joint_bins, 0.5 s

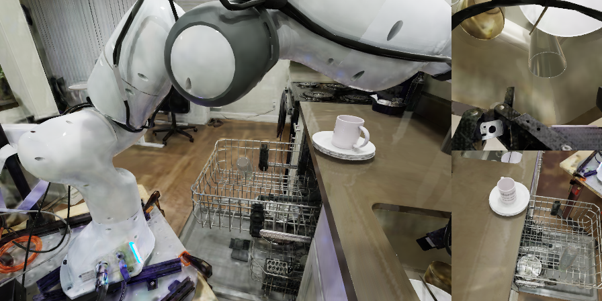R joints -56 46 5 -67 18 98 -127, 491 -492 224, 14 41 -90, -95 33 0, 89. Camera -31 -491 580, 53 72 -45, 81 -59 0

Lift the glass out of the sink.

129 169 136 166 126 102 100 241
